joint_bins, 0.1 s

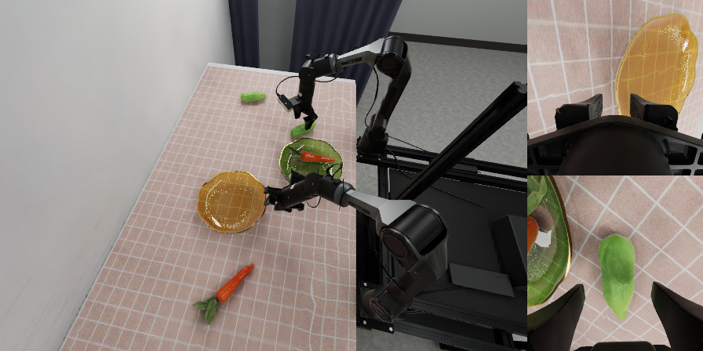R joints -11 96 -60 5 60 -51, 281 -334 69, -6 9 -99, 60 -79 -11, 73. L joints -44 103 -61 39 32 17, 343 63 71, 54 -2 -84, 84 -3 54, 35. Camera 308 407 821, 10 -51 -85, -98 -18 0

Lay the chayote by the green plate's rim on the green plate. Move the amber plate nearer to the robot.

128 128 128 128 128 128 188 127 128 128 128 128 128 86
